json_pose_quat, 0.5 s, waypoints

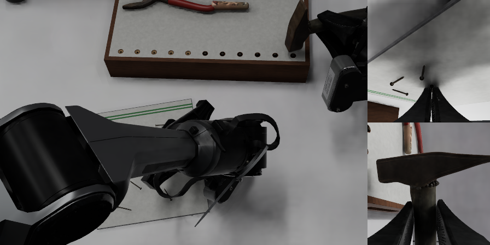R 458 -120 108, 75 63 -19, 28 -5 96, 21. L 308 125 18, 34 58 -74, -86 51 0, 0. Camera 3 3 707, 44 11 -89, 7 -99 -9
{"right": {"position": [0.458, -0.120, 0.108], "rotation": [0.205, 0.399, 0.660, 0.603], "gripper": 0.021}, "left": {"position": [0.308, 0.125, 0.018], "rotation": [0.313, -0.462, 0.810, 0.180], "gripper": 0.000}}

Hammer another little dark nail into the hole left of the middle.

{"right": {"position": [0.458, -0.120, 0.109], "rotation": [0.206, 0.399, 0.659, 0.604], "gripper": 0.000}, "left": {"position": [0.308, 0.125, 0.034], "rotation": [0.309, -0.463, 0.812, 0.178]}}
